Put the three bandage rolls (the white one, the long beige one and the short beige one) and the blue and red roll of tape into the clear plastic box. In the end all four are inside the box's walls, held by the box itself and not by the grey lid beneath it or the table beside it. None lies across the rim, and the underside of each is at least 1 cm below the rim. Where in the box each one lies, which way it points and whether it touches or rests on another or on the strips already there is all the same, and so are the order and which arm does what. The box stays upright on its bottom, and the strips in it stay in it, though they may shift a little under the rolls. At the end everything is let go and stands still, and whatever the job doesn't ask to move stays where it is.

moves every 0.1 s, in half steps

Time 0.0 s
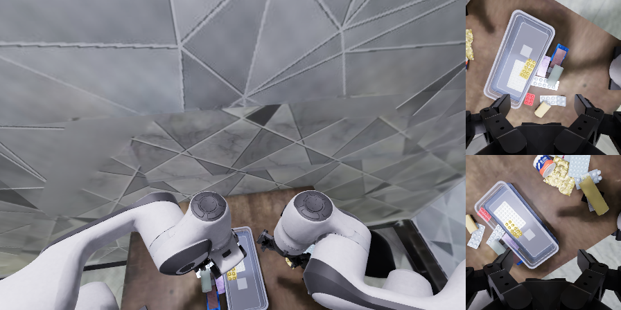C550 R541692308495600501588505452085e648611251 L495694307501600499419501441085e398610238

R506514513500498500500 L494516501500502500481
R513528525500496500500 L489532505499504498481
R522550543500486500500 L481554507497510495484
R528570558501476497500 L473576510495516491493
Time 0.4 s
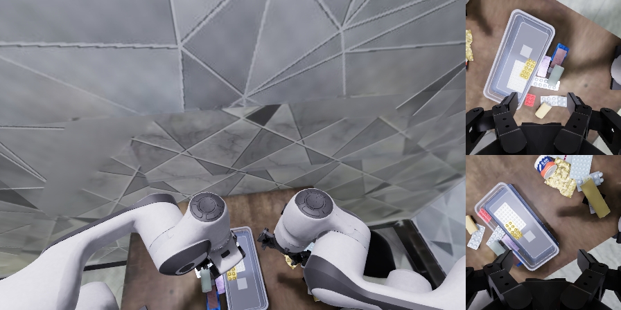C550 R541693310494600500588505453085e648611251 L494696307502600499419501442066e398610238

R532576560501472497500 L470582509495518491500
R531582563500468496500 L467588508492520491500
R531582563501466497500 L467590508491524489500
R532584565501464497500 L467592508491526489500
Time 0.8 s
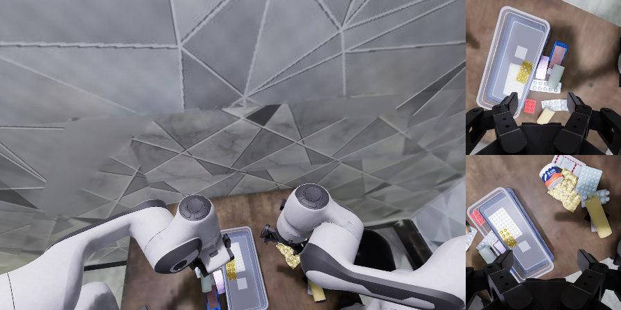C550 R546705320495600499594504467085e645609255 L490708309507600494413503450066e397610240

R532584565502462496500 L469596507491526489500
R534586566502462496500 L471598506491526489500
R534584566501462494500 L471600506489528490500
R534586566501462494500 L471600506489528490500
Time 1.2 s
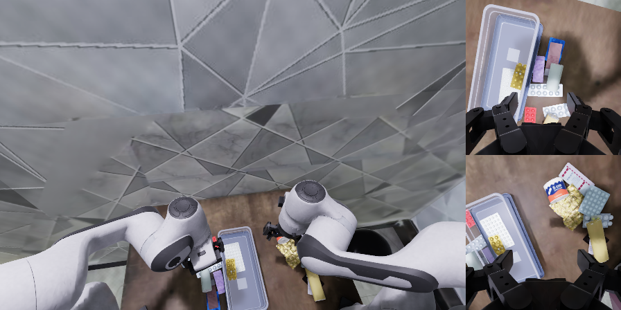C550 R551715329496600499599503484085e639607261 L485720311512599489408507461066e398609244

R534586566501462494500 L471600506488528491500
R534586566502462496500 L471600506489526493500
R535586565502460496500 L474594504490522495500
R534584563501462494500 L477588505491518496500
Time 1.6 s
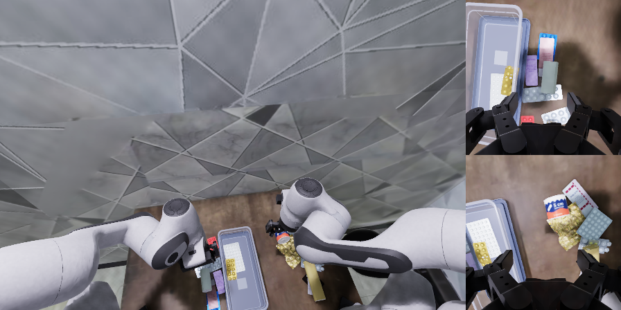C550 R554725337497600499600503499085e633604267 L481731312515598483405509470066e401606251

R534578559501464494500 L480578503493516497500
R525564548501472494500 L485564502493512497500
R520554544502478496500 L491546501496508498500
R514544538502482496500 L494530499
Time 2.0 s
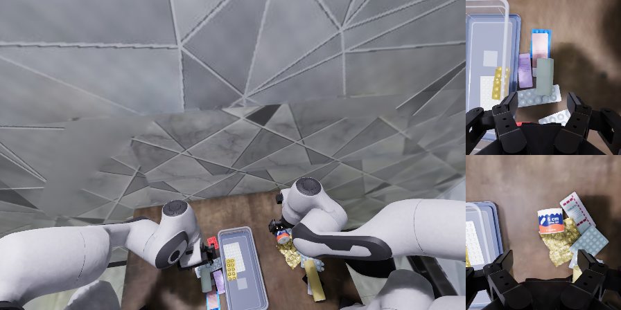C550 R559735344498600499599502514085e625603273 L478740313515597480404510476066e407604259

R509538534501484497500 L498518497
R509532530501488497500 L501512497
R504528526501490497500 L501510497
R501526521499492498500 L501510497
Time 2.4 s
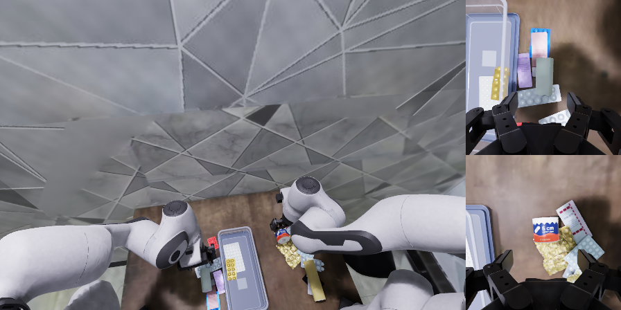C550 R561738348500600500598500518085e620603276 L478740313515597479403510476066e408604260

R500524519500492500500 L500510496
R500524516500492500500 L500510496
R500524516500492500500 L498508497
R498520513 L499504498
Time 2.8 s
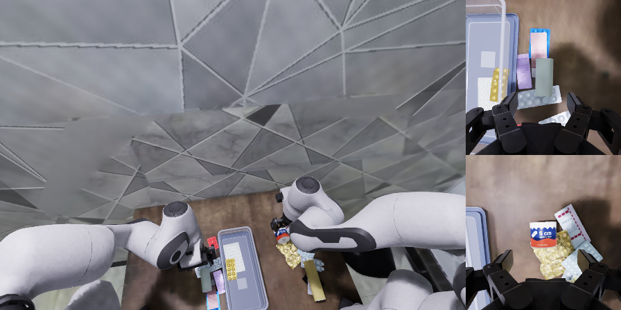C550 R562740350500600501598500521085e618603278 L478742313515597479403510477066e409604261

R496514509
R494510506
R493508504
R494508501
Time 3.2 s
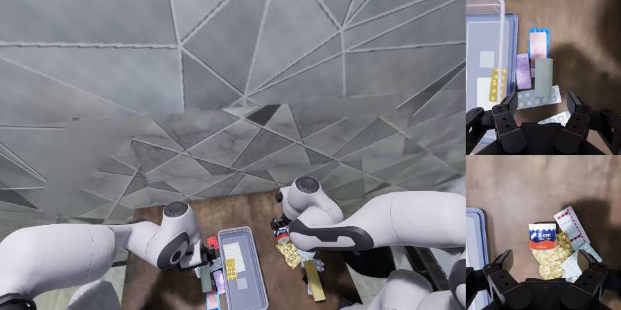C550 R562741351500600501598500521085e617603279 L478742313515597479403510477066e410604261

R494508501
R497508502
R497506502
R499504503
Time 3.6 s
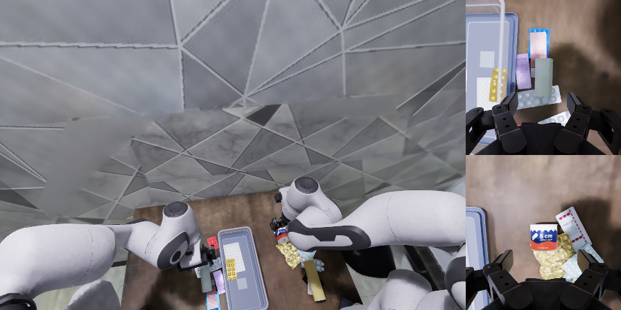C550 R562742351500600500597500523085e616604280 L478742313515597479403510477066e410604261

hold
hold
hold
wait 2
R499518498 L504518495
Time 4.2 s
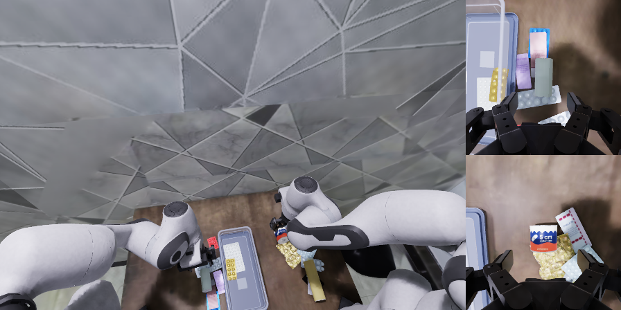C550 R562742351500600500597500523085e614604280 L478742313515597479403510477066e410604261

R500538500 L506538491
R500566500 L508568483
R503590498 L506592480
R505588497 L501590483500502507500
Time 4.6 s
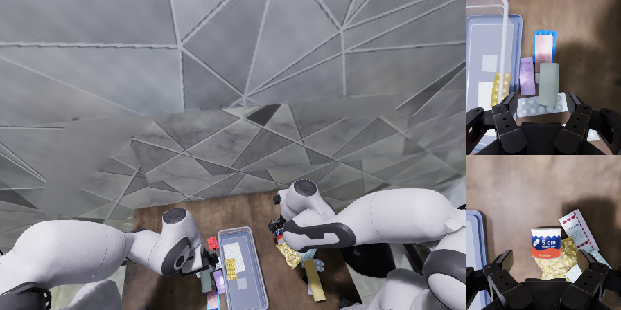C550 R561749352498600500598502522085e608605284 L481748310520596478404515475066e415603266

R508586498 L498590489500504512500
R506580499 L497584495503504512500
R502564499 L499570503502504511500
R499552498 L499558510505506511500
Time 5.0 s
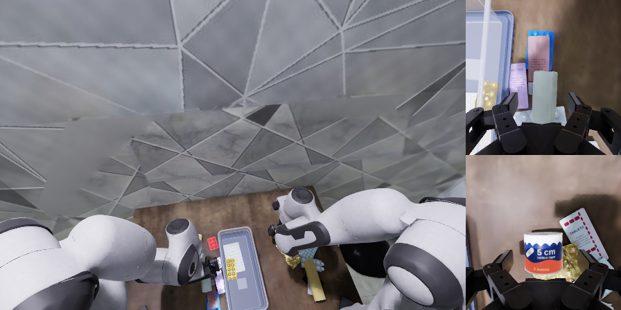C550 R562760351499600500598501522085e596608288 L482758306519596477404513475066e430603273

R498532501 L499540517504506510500
R499518503 L500526519502504508500
R500508504 L500516519501504506500
R499504503 L502510515
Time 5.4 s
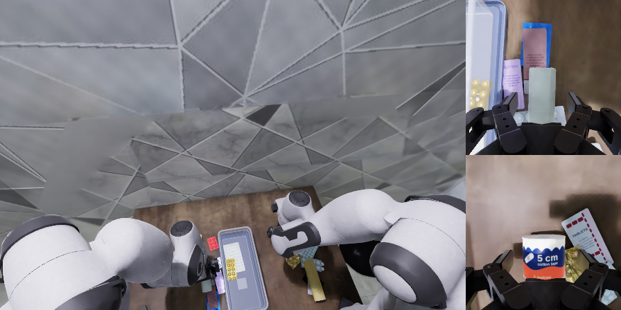C550 R562763351500600501597500523085e592609290 L481762307516596479404511476066e440604273

L505506511
L504506507
R500504500498498501460 L505506504499502503460
R502504499500498500460 L503506501499502503460
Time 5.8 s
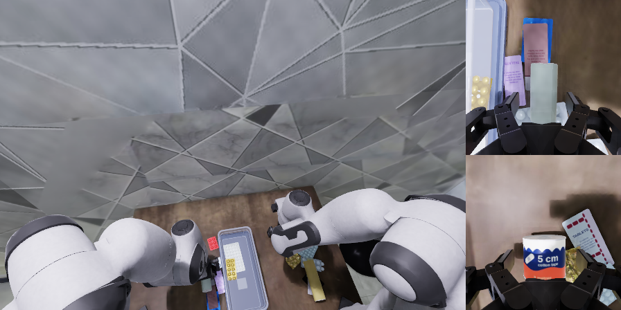C550 R562763351500600500597500523077e592610290 L481762309515597480403510477058e441604273

R500504500500500500460 L502506499498500501460
R500502500500500500460 L501504497498500501460
R500490500500500500460 L499490498497500499460
R500476500500500500460 L498476501497500499464
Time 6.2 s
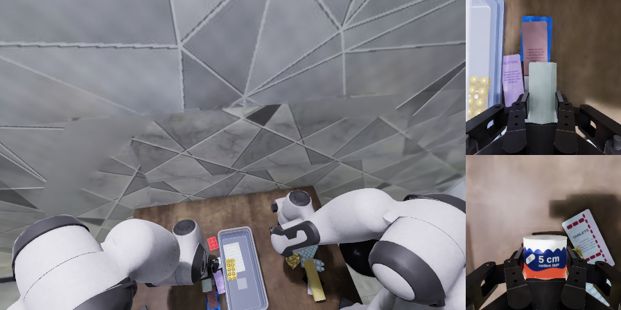C550 R562763351500600500597500523051e593609290 L481763309514597479403509478032e442604273

R500448500500500500460 L493448507499498498469
R501420497499502498460 L493420511498496497469
R498386489498504501460 L489386513498494492469
R496360482497504502490 L489362513499492487490
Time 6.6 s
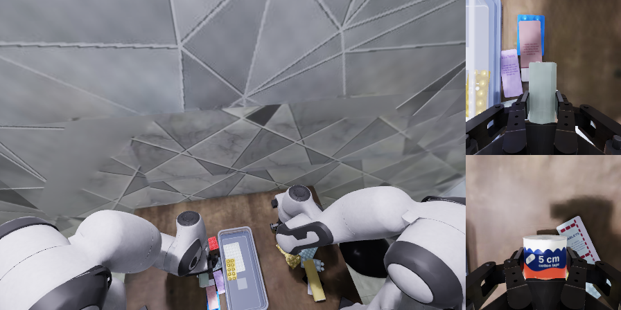C550 R562755354502600502597498525051e600607287 L479756313508597477402503480032e430603272

R495354477496504505490 L493354511502492485490
R499356475496506505490 L493356511505492485490
R505396478498506504490 L498394504505494490490
R511436479498506501490 L500432500507494493490
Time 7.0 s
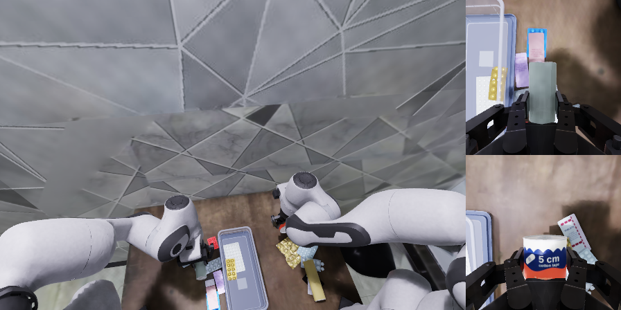C550 R560737354499600501597501525051e617603279 L478739315514596476403509478032e409604262

R515470482497506499490 L500464496508496498490
R515492482497506495490 L499484494507496500490
R515500482497504495490 L496492493506496501490
R513500483497504495490 L494494494506496501490
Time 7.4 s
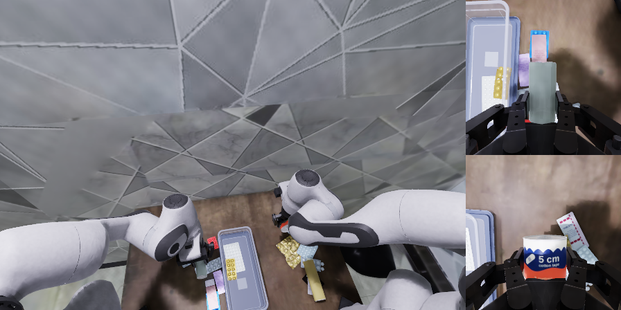C550 R561736353499600501597501525051e620603278 L478737315514596477403509478032e405605259

R509498485 L495492496
R505496490 L498492497
R502494492 L501494497
R500494496 L502496499
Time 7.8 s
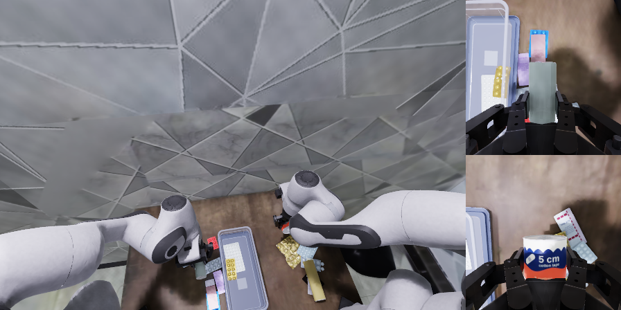C550 R562736352501600500597499523051e621603277 L477736314514597478403509477032e404605257

R498496497
hold
hold
L501504502
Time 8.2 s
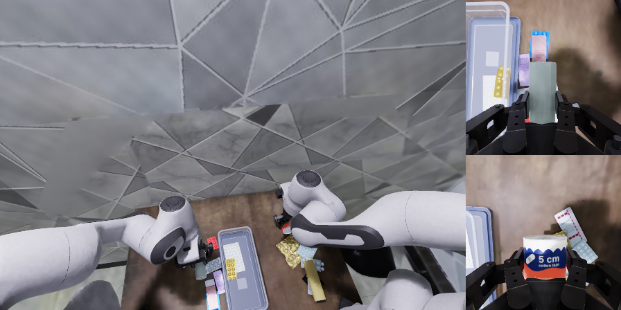C550 R562735351500600500597500523051e622603277 L477735314515597479403510476032e402606257

L501504502
L501504502
L500504504
L500504504
L502504503
L502502503
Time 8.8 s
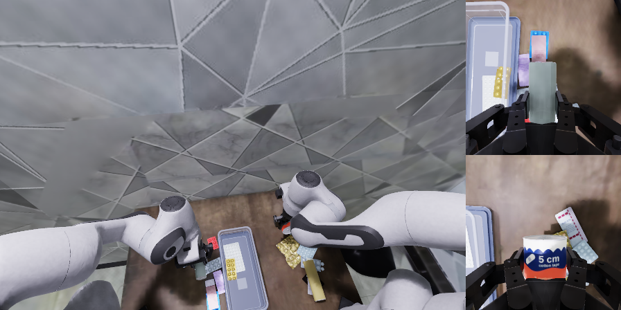C550 R562735351500600500597500523051e622603277 L477735314515597479403510476032e402606257

L502502503
L502500503
L502500503
L502500503
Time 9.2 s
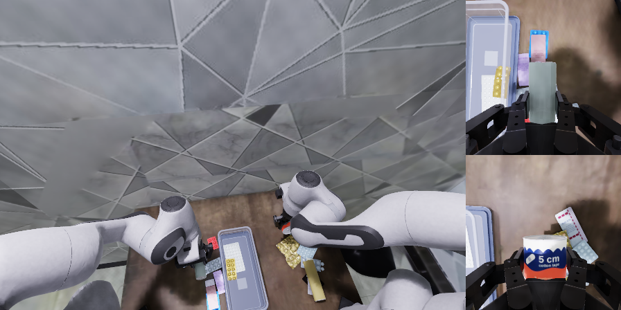C550 R562735351500600500597500523051e622603277 L477736314515597479403509476032e403605257

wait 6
R499498503
R499498503
hold
L516500511500506500490
L535498523500510500490
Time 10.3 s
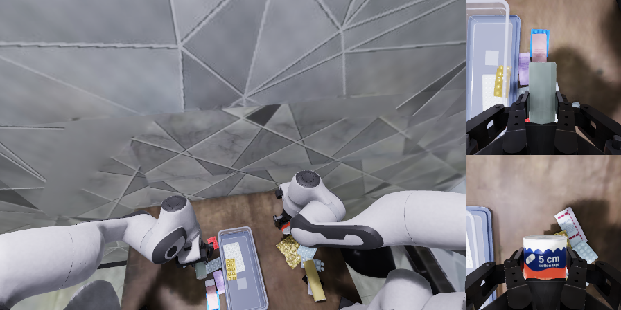C550 R562735351500600500597500523051e622603277 L478736315514597479403510478032e404605258

L557500540502520503490
L572502552503530505490
L567506553504530507490
L568510557504532510490
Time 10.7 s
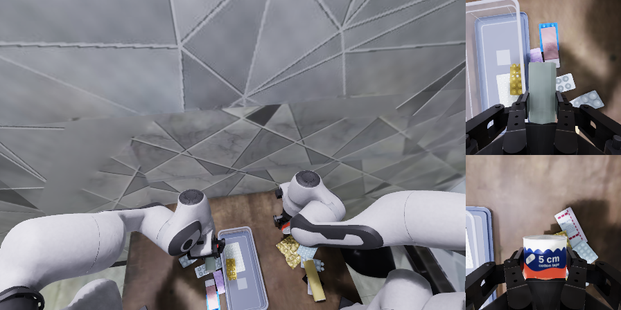C550 R562735351500600500597500523051e622603277 L488734320510598480401509491031e414603265

L570512560504536510490
L561510557502532508490
L563508557502534508490
L566506558502536508490
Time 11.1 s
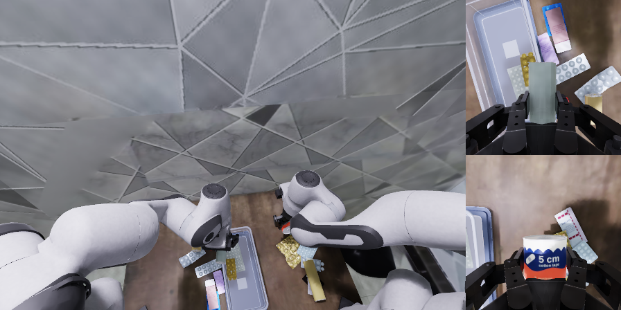C550 R562735351500600500597500523051e622603277 L498736328504599484401506509031e429603271

L559504551500532507490
L558522549501534509490
L557540547502538508490
L545544538501534509490
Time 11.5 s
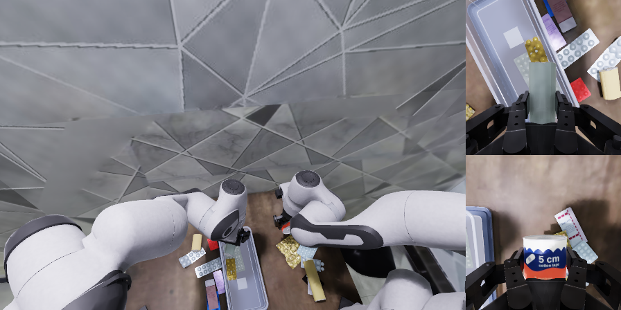C550 R562735351500600500597500523051e622603277 L506737334500599487403503524031e441604274

L531564528500526507490
L519580519500518504490
L511580514501512502490
L505580511500508500490
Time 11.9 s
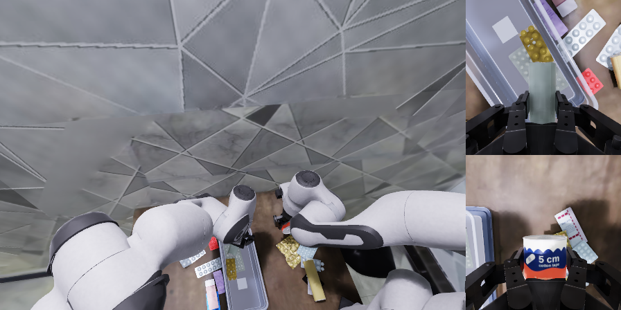C550 R562735351500600500597500523051e622603277 L510747337495599488407499536031e455608276

L502576511
L502560511
L500546512
L500526512
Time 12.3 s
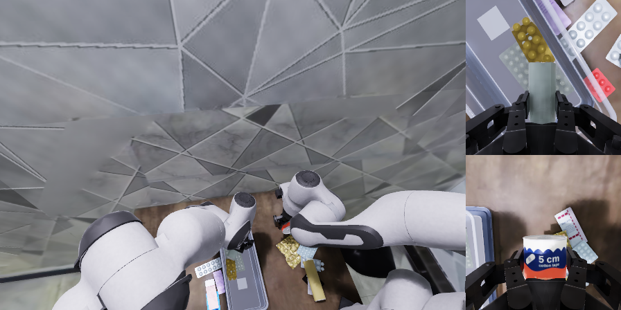C550 R562735351500600500597500523051e622603277 L510758337493599488408498538031e464613279

L503510512
L502502511
L501502509
L500502507
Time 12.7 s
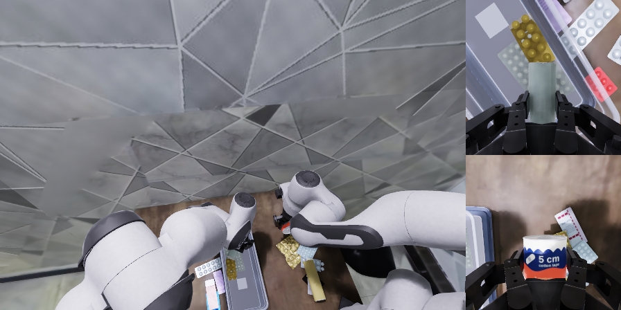C550 R562735351500600500597500523051e622603277 L510759337493599488408499539031e465613279

L500502507
L500502507499498498523
L500504504499498498523
L500504504500498500523
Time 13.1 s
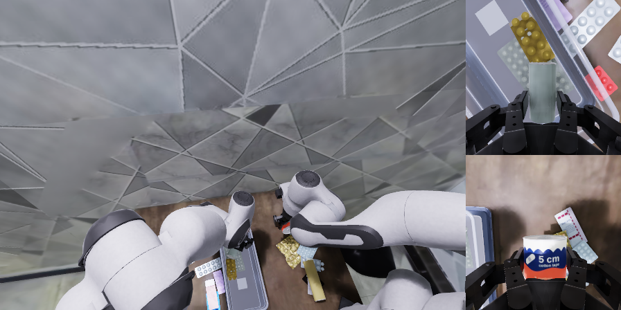C550 R562735351500600500597500523051e622603277 L510759338495599488407500537043e465614280

L502502499500500500516
L502484499500500500508
L503466498
L501428497500498500500
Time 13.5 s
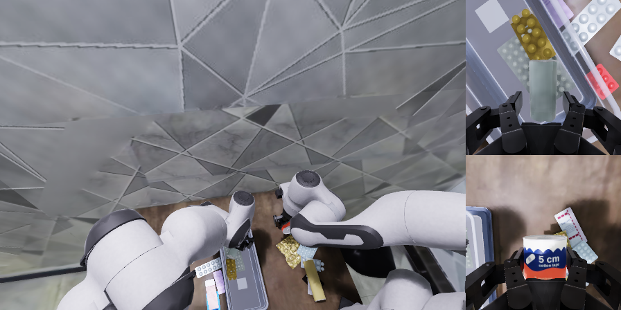C550 R562735351500600500597500523051e622603277 L511759339495599488407500537055e465614280

L497390495500496500500
L461370494502482499512
L428362493505470497512
L397398488505466497509
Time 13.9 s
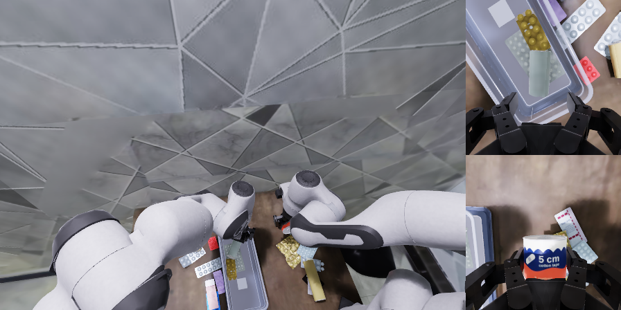C550 R562735351500600500597500523051e622603277 L509744344497600493405499531066e453608277

L379440475503468498500
L374476467501470497500
L403494464499478498500
L410502471503478498500
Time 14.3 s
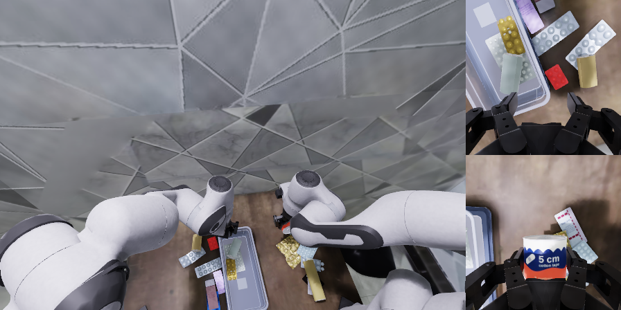C550 R562735351500600500597500523051e622603277 L495740344498600494402499519067e439604275

L413504476505476497500
L411504482508476498500
L420502481507478496500
L429500480504482495500
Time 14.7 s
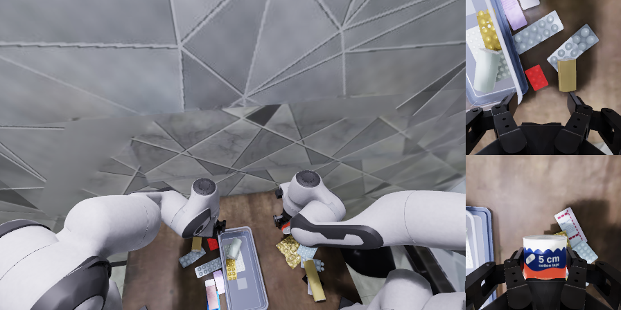C550 R562735351500600500597500523051e622603277 L482741345498600497400498508067e432603274

L441498477504486495500
L452498475502490496500
L459498476502492496500
L467500476501492497500
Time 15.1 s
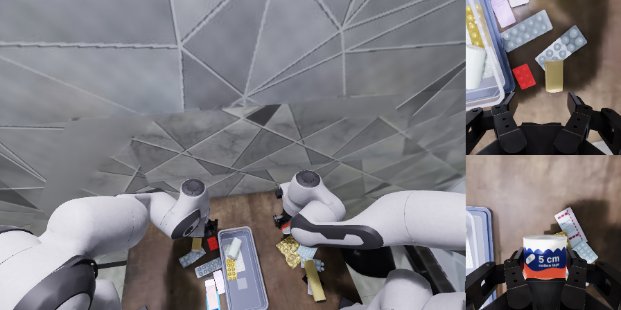C550 R562735351500600500597500523051e622603277 L475741346499600499400499504067e427603272

L472500477501492497500
L475500478501494497500
L476500480502494496500
L475500478502494496500
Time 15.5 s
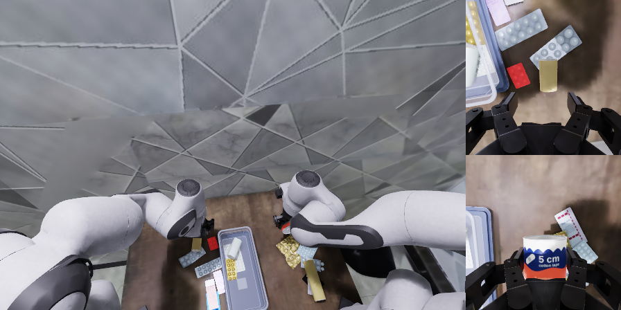C550 R562735351500600500597500523051e622603277 L472742346499600499400499502067e426603272

L479500478501494497500
L485500476
L490500476
L493500476
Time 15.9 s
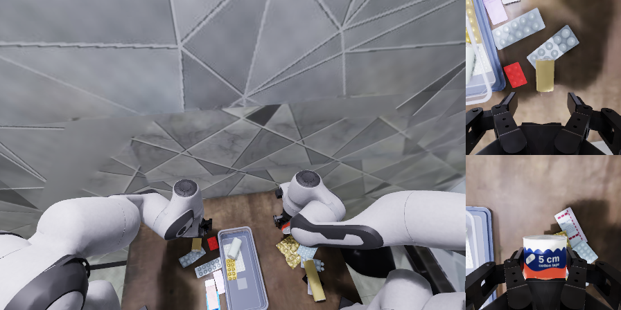C550 R562735351500600500597500523051e622603277 L470742346499600499400499500067e425603271

L494500475
L493498476
L496498479
L500498484
